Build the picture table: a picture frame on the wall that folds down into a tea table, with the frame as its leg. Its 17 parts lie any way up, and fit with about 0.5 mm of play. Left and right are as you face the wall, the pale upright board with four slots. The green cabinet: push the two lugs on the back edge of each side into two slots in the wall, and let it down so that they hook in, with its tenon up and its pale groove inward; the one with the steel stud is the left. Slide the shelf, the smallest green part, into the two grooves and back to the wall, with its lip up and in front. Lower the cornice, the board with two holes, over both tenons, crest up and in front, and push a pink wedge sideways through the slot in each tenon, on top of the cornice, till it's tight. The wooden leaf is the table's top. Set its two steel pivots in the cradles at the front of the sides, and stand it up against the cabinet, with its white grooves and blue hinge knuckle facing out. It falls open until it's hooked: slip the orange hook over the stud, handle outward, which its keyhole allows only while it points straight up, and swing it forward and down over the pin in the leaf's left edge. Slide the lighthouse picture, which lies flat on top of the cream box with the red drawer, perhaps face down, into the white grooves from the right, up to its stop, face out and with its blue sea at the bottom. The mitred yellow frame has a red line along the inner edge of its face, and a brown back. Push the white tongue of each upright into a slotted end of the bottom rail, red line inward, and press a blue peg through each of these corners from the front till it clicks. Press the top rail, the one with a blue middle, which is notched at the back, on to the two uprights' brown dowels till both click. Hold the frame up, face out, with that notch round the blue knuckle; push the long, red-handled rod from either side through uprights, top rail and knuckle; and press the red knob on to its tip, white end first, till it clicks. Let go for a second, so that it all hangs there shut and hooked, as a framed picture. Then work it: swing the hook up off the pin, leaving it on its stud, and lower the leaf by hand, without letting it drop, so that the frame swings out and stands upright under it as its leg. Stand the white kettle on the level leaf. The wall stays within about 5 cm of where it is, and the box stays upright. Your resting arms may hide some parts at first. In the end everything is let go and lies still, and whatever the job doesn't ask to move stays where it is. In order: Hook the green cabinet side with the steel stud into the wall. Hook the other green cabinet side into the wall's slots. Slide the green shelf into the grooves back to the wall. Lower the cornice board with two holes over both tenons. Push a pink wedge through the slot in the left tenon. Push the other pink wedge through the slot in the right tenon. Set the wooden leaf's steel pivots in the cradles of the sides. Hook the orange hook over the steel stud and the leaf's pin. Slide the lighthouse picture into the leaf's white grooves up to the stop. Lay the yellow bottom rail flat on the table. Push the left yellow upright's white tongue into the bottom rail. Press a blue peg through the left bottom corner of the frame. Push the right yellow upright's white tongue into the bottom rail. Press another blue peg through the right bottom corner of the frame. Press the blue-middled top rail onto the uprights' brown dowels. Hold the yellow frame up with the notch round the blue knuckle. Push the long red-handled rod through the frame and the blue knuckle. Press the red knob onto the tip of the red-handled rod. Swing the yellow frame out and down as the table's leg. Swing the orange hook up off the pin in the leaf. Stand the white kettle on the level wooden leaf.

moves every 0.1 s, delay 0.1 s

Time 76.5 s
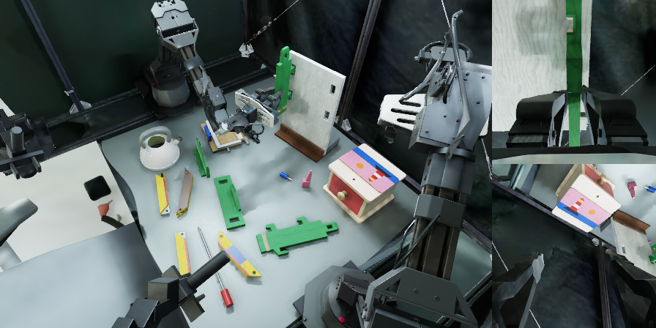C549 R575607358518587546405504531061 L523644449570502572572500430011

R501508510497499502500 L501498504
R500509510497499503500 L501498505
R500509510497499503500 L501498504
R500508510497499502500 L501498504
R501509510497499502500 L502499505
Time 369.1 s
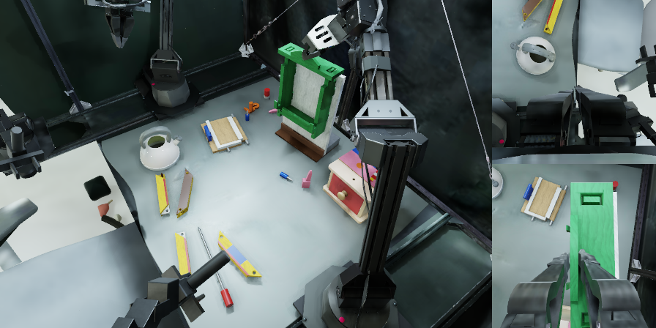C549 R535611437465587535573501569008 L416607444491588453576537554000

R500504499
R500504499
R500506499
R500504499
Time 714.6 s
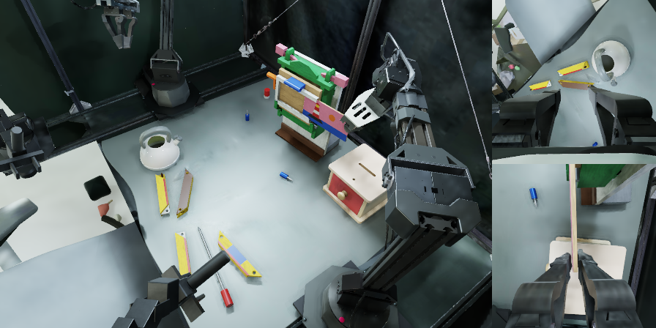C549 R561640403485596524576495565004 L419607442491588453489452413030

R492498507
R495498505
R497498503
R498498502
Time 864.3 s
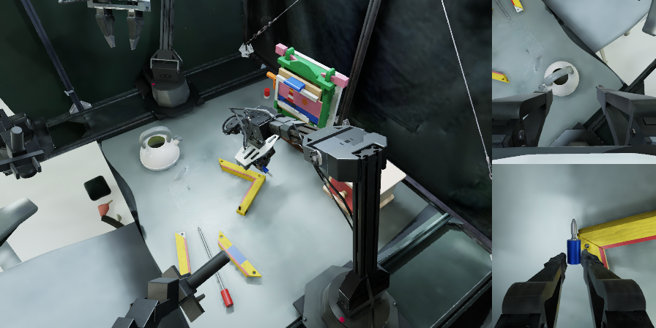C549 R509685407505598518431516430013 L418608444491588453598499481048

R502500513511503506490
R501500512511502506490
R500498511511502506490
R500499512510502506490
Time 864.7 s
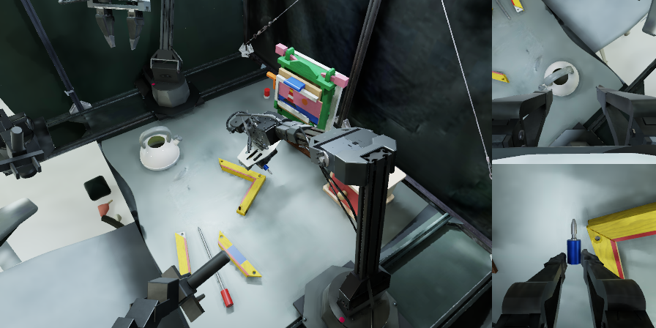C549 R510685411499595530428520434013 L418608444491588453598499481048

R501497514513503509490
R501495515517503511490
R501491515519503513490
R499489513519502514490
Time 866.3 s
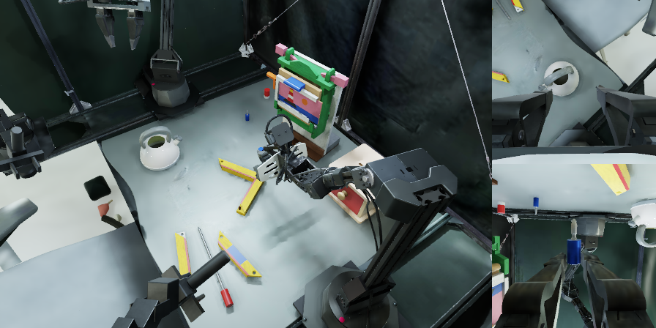C549 R507665407447529580417503444014 L418608444491588453598499481048

R501518496501500504490
R501519498
R501518499
R501518498499500501490
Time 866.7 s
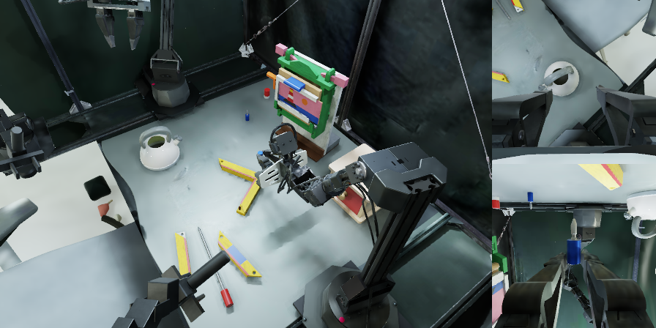C549 R507668406446525580417501444014 L418608444491588453598499481048

R501518498
R501518497
R502516498499500501490
R502514499
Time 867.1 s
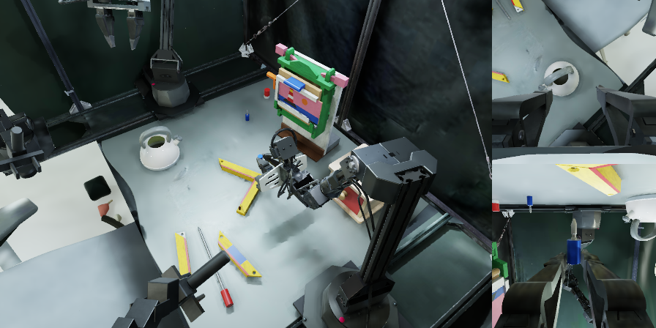C549 R506671405446524580417500444014 L418608444491588453598499481048

R502511499
R501510499
R501509499
R501510499
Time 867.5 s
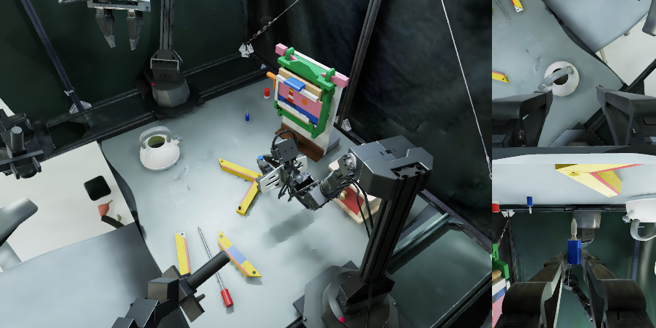C549 R507672405445523580417500444014 L418608444491588453598499481048

R501509499
R500509499
R501509499
R500509500
R501509499
R501509499
R501509499
R500509500
R501509499
R500509500
R501509499
R501513499
R501517499
R501519499
R501519498
R501518499
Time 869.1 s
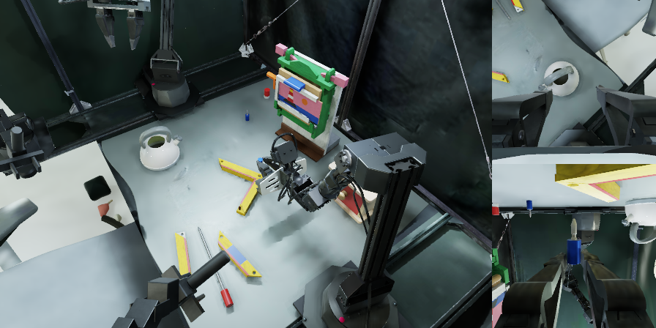C549 R507675405445523580417500444014 L418608444491588453598499481048

R500517499
R501517498
R500516498
R500514498
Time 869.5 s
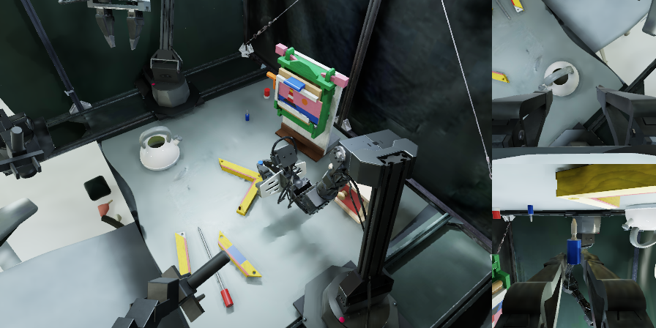C549 R507677405446524581417500444014 L418608444491588453598499481048

R501511499
R501509499
R500509498
R501509498
R500509498
R500509498
R500510498
R501509499
R500509498
R500509498
R500509498
R500508498
R501509498
R500509498
R501510498
R501512497
R501512497
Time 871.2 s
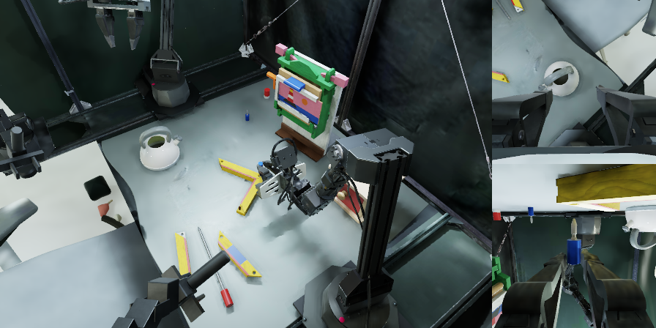C549 R507678405446523581417500444014 L418608444491588453598499481048

R501509498
R500509498
R500509498
R500509498
R501509498
R501509498
R501509498
R500509498
R500509498
R500509498
R501509498
R501509498
R501509498
R501509498
R501509498
R500509497
R500509498
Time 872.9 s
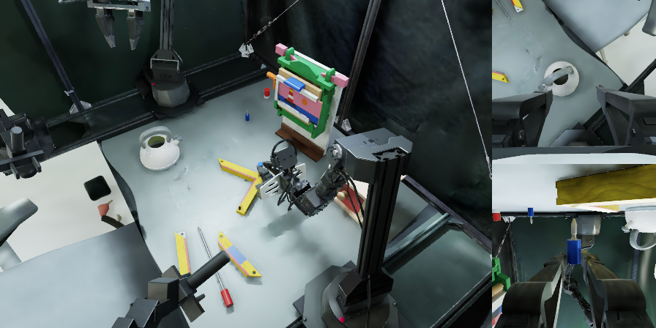C549 R507679405446524580417500444014 L418608444491588453598499481048

R501507498
R501506499
R501506499
R500506498
R500506498
R501506499
R501506499
R501506499
R500505499
R500505499
R500506498
R500505499
R501505499
R501505499
R500506498
R500504499
R501505499
R501508499
R500509499
R500510499
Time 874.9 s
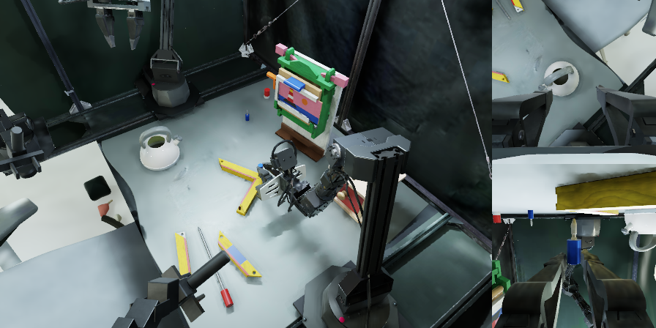C549 R507680404445524580417500444014 L418608444491588453598499481048

R500510499
R501509500
R501510500
R501509500
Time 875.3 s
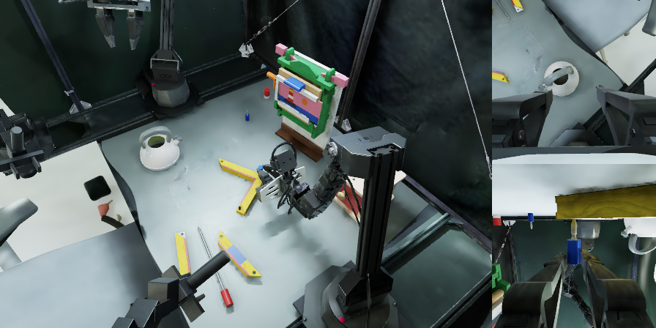C549 R507682404445524580417500444014 L418608444491588453598499481048

R500510500
R500510500
R500509500
R500509499
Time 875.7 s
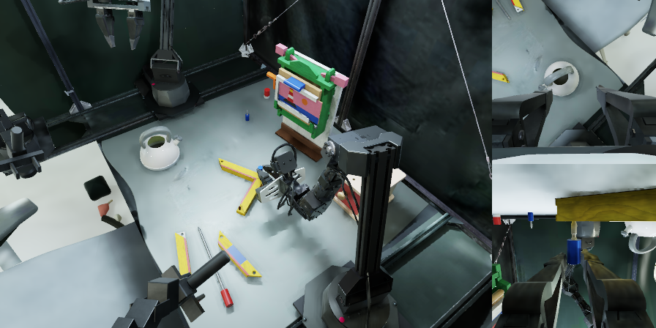C549 R507682404445523581417500444014 L418608444491588453598499481048

R501509499
R501509500
R501509499
R501509499
R500509499
R500507500
R500506500
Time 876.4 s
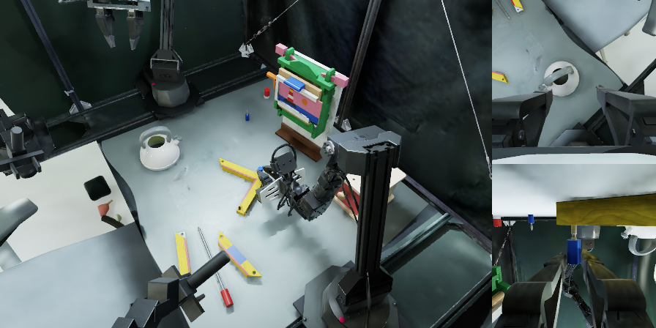C549 R507683404445524580417499444014 L418608444491588453598499481048

R501506500
R499505500
R500505500
R500505500
R500505500
R500505500
R500505500
R500503500
R500503500
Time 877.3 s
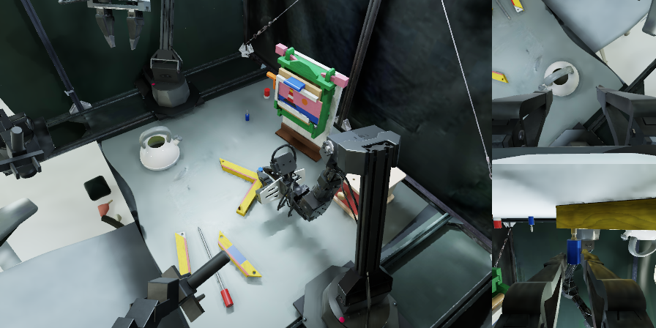C549 R507684404446524580417499444014 L418608444491588453598499481048

R500503500
R500504500
R500502500
R500503500
R500503500
R500503500
R500503500
R500506499
R499508498
R500509499
R500510499
R499510499
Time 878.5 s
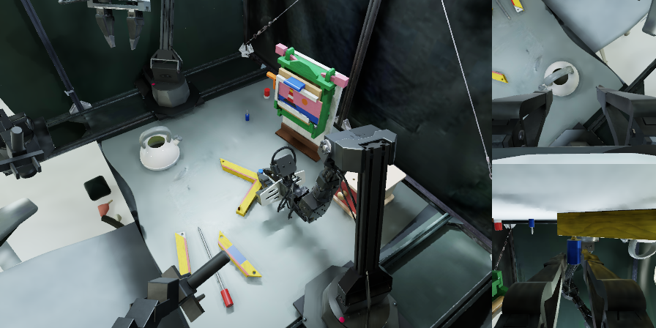C549 R507686404446525580417499444014 L418608444491588453598499481048

R499509500
R499508500
R499507500
R500507500
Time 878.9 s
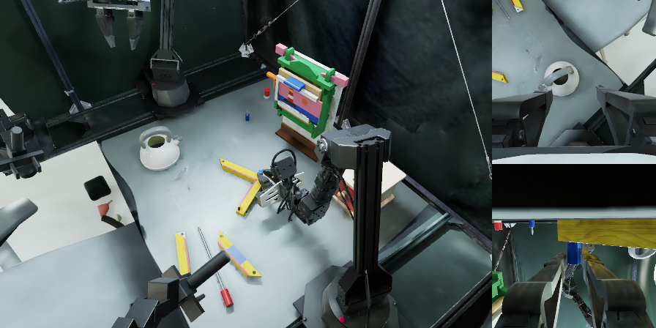C549 R507686404445523581417499444014 L418608444491588453598499481048

R500507499
R500507499
R500507499
R500507499
R500507499
R500507499
R500508499
R500507499
R499507499
R500508499
R500507499
R500507499
R500510499
R500513499
R500511499
R501510499
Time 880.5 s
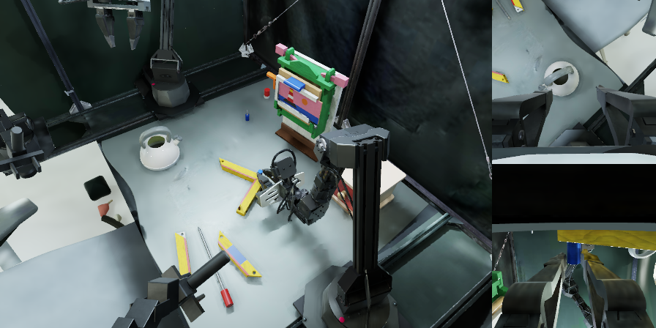C549 R507686404445521581417500444014 L418608444491588453598499481048

R500511498497500498490
R501512497497500498490
R501512498497500498490
R501510498497501498490
R501511498497501498490
R501511497497500498490
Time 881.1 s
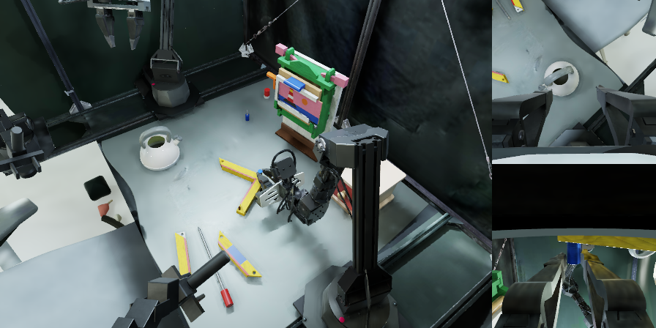C549 R507686405446521581417500444014 L418608444491588453598499481048

R501511498497500498490
R501511498497500498490
R500511497497500498490
R500511497496500498490
R501511498497500498490
R501511497496500498490
R501511497497500498490
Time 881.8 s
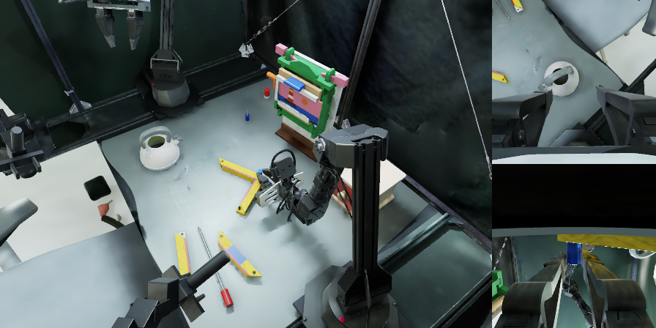C549 R507686405446521581417500444014 L418608444491588453598499481048

R501511497497500499490
R500506498498500499490
R500501500500500499490
R501501500499500500523
R500501500500500500523
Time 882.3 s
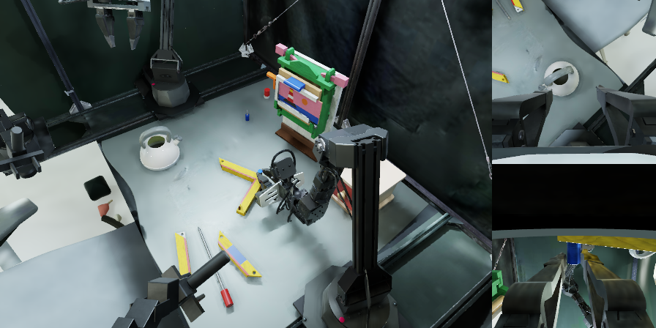C549 R507687404446522581417500444017 L418608444491588453598499481048

R500501499500500500518
hold
hold
hold
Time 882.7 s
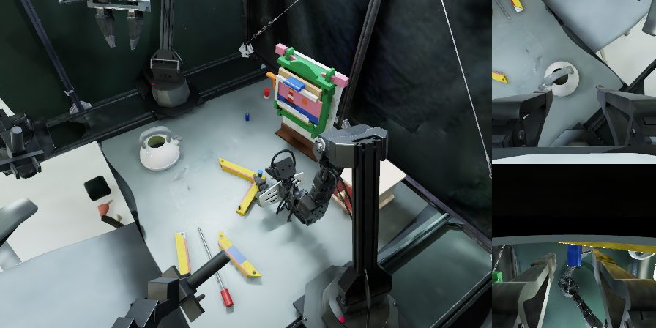C549 R507687404446522581417500444035 L418608444491588453598499481048

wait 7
R504498495
R506497490
R508496488
R505493494
R505493495
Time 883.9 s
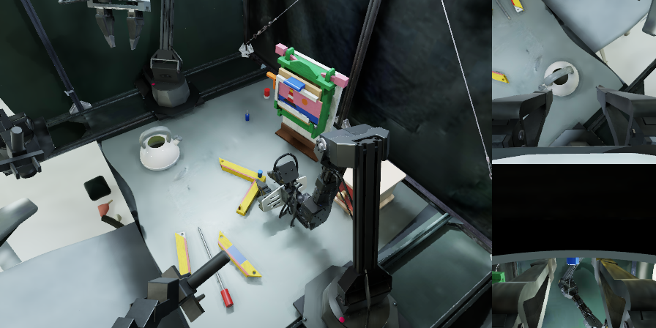C549 R509688401446523581417500444035 L418608444491588453598499481048

R505493495
R505493494
R505494494
R505494494
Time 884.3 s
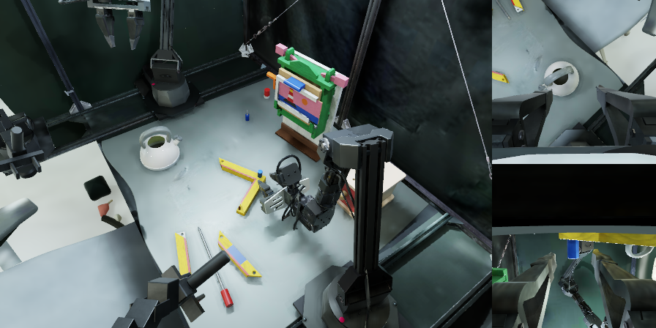C549 R510687399446523581417500444035 L418608444491588453598499481048

R505493495
R504494498
R501495500
R500496500
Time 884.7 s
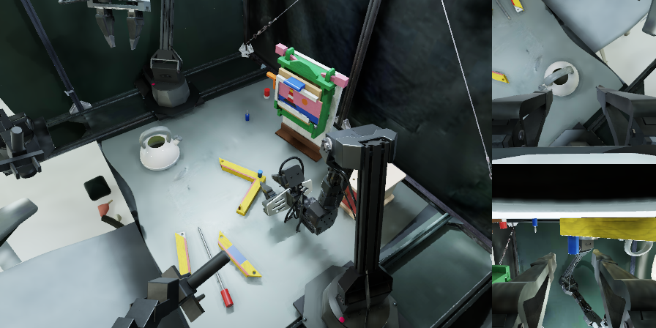C549 R511686397446523581417500444035 L418608444491588453598499481048

R500496500
R500496500
R500496500
R500496501
R500496501
R500496501
R500496500
R501497500
R500497500
R500496500
R501496501
R500496501
R497474503500499500500
R493452505500497501500
R491440506497498500506
R490440506494500499506
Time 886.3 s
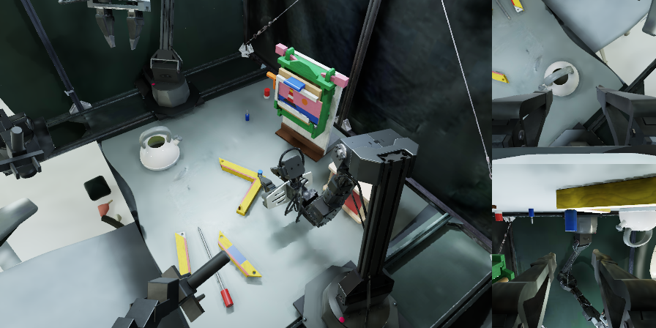C549 R510674398444524579418498443038 L418608444491588453598499481048

R482461509489502497505
R473482510485502497500
R466500507481502497500
R465505506481503497500
